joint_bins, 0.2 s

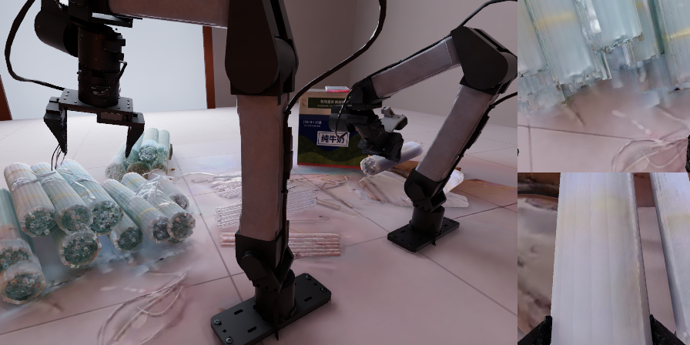R joints 7 73 46 -68 49 95, 185 -326 127, 2 -76 -65, -100 -5 2, 49. L joints 35 90 98 -80 2 46, 271 408 241, 27 15 -95, -17 -96 -20, 93. Camera -311 456 383, 78 -52 -34, -55 -83 0

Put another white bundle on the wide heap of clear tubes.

124 130 111 146 129 129 17 128 128 128 128 128 128 255
